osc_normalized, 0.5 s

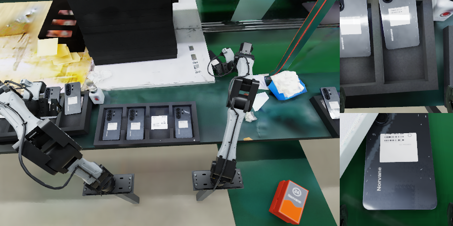R 617 -360 4, 56 30 -77, 45 -89 -2, 94. L 268 451 201, 45 -2 -89, 0 -100 2, 97. Camera -157 -39 880, 49 0 -87, -4 -100 -2

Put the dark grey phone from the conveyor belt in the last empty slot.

[0.034, 0.017, -0.088, 0.007, -0.009, -0.005, -0.94, 0.000, 0.000, 0.000, 0.000, 0.000, 0.000, -1.00]
